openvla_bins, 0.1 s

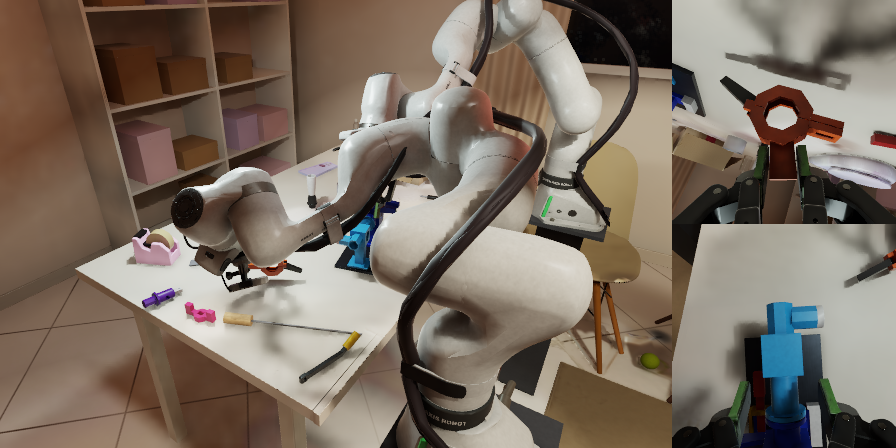R 71 -29 1086, -14 98 11, -94 -17 31, 57. L -173 64 1027, 22 27 94, -94 30 14, 23. Camera 642, -1 -88 -48

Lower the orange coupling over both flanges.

128 128 128 128 128 128 168 128 129 128 128 128 128 0
